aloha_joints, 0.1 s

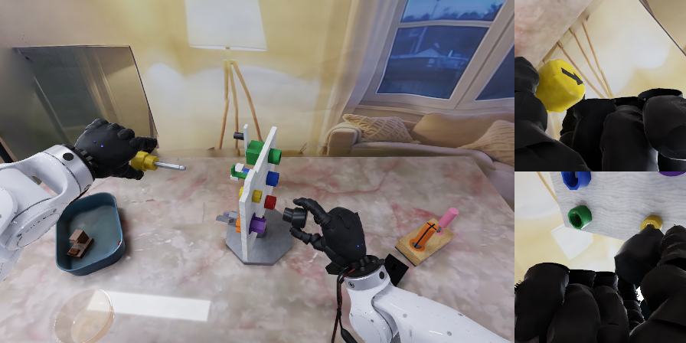R joints -66 -42 20 -86 -36 -1 -75, 430 -95 252, 28 96 -7, -72 16 -67, 33, tips -17 -127 181, -16 -175 184, -18 -134 104, -4 -136 98, 14 -135 95. L joints 83 -40 -83 -117 66 -12 -21, 517 230 322, 30 -42 -86, 92 -13 38, 34, tips 7 129 197, 8 176 185, 1 131 108, 14 131 99, 30 132 94. Camera 91 -13 720, 71 0 -71, 1 -100 0
[1.440, -0.702, -1.453, -2.040, 1.156, -0.206, -0.364, 0.36, 0.007, 0.129, 0.197, 0.008, 0.176, 0.185, 0.001, 0.131, 0.108, 0.014, 0.131, 0.099, 0.030, 0.132, 0.094, -1.159, -0.740, 0.346, -1.499, -0.621, -0.010, -1.316, 0.34, -0.017, -0.127, 0.181, -0.016, -0.175, 0.184, -0.018, -0.134, 0.104, -0.004, -0.136, 0.098, 0.014, -0.135, 0.095]

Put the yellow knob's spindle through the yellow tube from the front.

[1.406, -0.751, -1.378, -2.075, 1.219, -0.177, -0.357, 0.00, 0.006, 0.129, 0.197, 0.007, 0.177, 0.185, 0.001, 0.131, 0.108, 0.014, 0.131, 0.099, 0.030, 0.132, 0.094, -1.197, -0.798, 0.430, -1.459, -0.655, -0.058, -1.326, 0.00, -0.017, -0.128, 0.181, -0.016, -0.175, 0.184, -0.018, -0.134, 0.104, -0.004, -0.136, 0.098, 0.014, -0.135, 0.095]
